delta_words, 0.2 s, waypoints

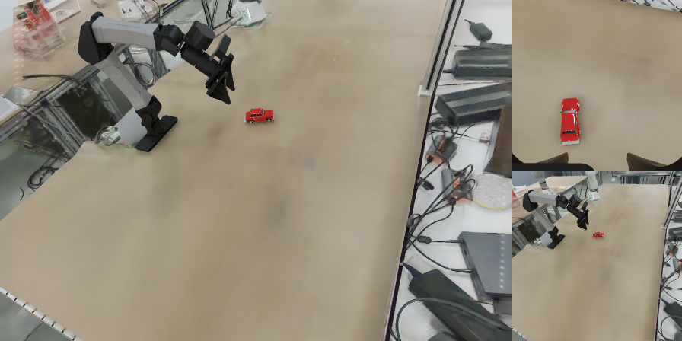R -179 583 882, 69 72 -10, -14 0 -99, 74. Camera 749, -11 74 67, 99 15 0

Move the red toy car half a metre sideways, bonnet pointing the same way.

R right 4 down 34 away 26 tipaway 1 ccw 3 tipleft 3
